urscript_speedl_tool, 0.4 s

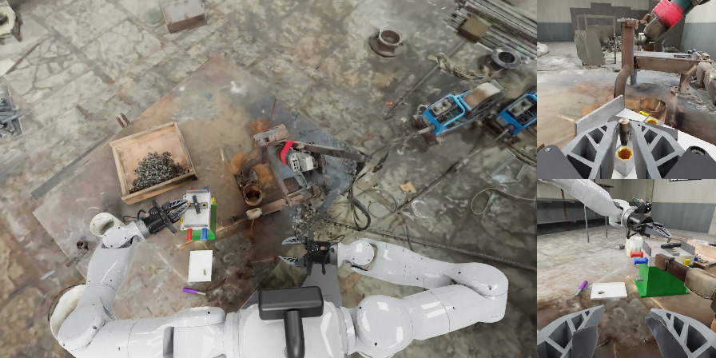R 49 1012 184, -96 25 11, 11 0 99, 42. L -314 1025 361, 75 23 61, 63 0 -78, 9. Camera 1213, -1 91 41, 100 1 0

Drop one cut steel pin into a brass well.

speedl(in_tool([0.000, 0.000, 0.000, 0.00, 0.00, 0.00]), a=5) # right
rq_move(120) # right
speedl(in_tool([-0.012, 0.000, 0.000, 0.00, 0.00, 0.00]), a=5) # left
rq_move(255) # left
